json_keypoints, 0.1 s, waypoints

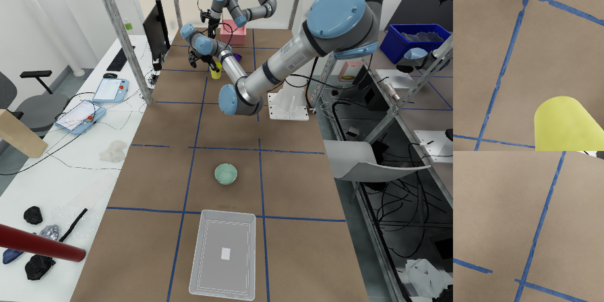R 569 -415 250, 30 -3 -95, 27 -96 12, 35. L 483 -28 260, -44 -25 -86, 33 -94 11, 7. Camera 375 1119 1004, 3 -58 -82, -100 -4 0
{"right": {"points": [532.1, -411.2, 364.7, 561.1, -388.7, 247.2, 575.9, -440.8, 253.6]}, "left": {"points": [535.7, 2.6, 362.9, 487.2, -40.5, 261.0, 478.3, -15.4, 258.2]}}

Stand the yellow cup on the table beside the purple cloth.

{"right": {"points": [498.3, -279.1, 381.8, 531.9, -251.2, 266.7, 548.0, -303.8, 271.9]}, "left": {"points": [533.9, 2.2, 364.1, 485.2, -37.5, 261.3, 478.6, -18.7, 259.2]}}
